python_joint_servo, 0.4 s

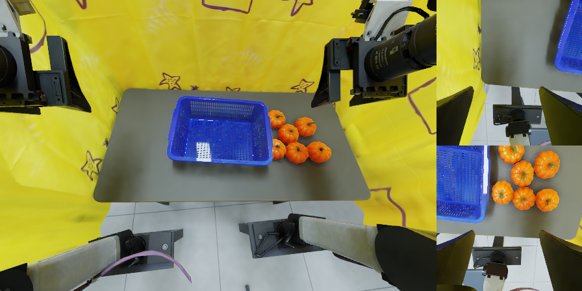R joints -12 85 110 -88 -5 -10, 270 -278 310, 47 -1 -88, -1 -100 1, 87. L joints 10 85 111 -87 4 9, 276 275 317, 51 2 -86, 1 -100 -1, 87. Camera 59 7 564, 42 -8 -90, -9 -100 5
right.servo_j([-0.211, 1.477, 1.928, -1.531, -0.089, -0.179])
right.gripper.move(0.087)
left.servo_j([0.183, 1.478, 1.944, -1.512, 0.075, 0.156])
left.gripper.move(0.087)

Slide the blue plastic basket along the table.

right.servo_j([-0.099, 1.378, 1.735, -1.433, -0.086, -0.246])
right.gripper.move(0.080)
